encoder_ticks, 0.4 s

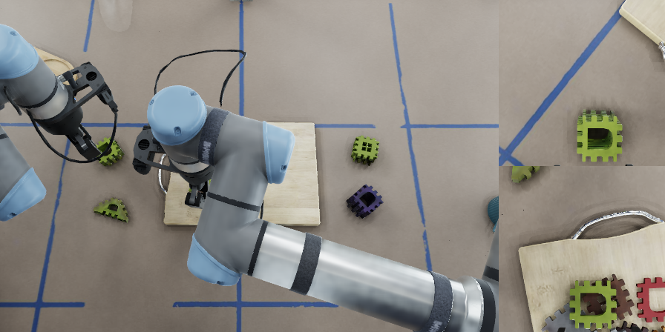R joints 26 -30 71 -90 105 -8, 434 62 68, 1 -4 -100, 98 -18 2, 62. L joints -46 -115 -91 -101 -121 -3, 523 315 75, 0 0 -100, -79 -61 0, 61. Camera 195 -17 815, 35 -1 -94, -1 -100 1
2340,1705,2853,1019,3247,1952,62,1530,738,1009,903,676,2013,61

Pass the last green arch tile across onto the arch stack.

2325,1738,2750,1113,3231,1969,61,1455,830,872,988,632,2086,61
